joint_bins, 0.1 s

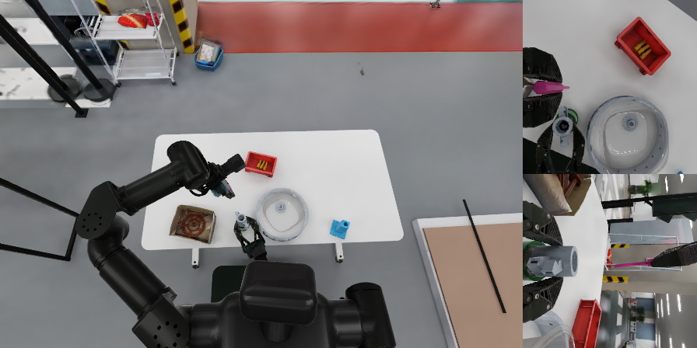R joints 6 -15 56 -93 -2 -11 -32, 361 102 76, 90 41 -11, 42 -91 0, 42. L joints -102 48 -93 -108 93 74 -2, 442 140 217, 14 -25 -96, -87 -49 0, 14. Camera 69 41 1227, 41 -2 -91, -2 -100 2

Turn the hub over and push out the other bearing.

124 128 132 130 124 128 125 0 128 128 128 128 128 128 128 0
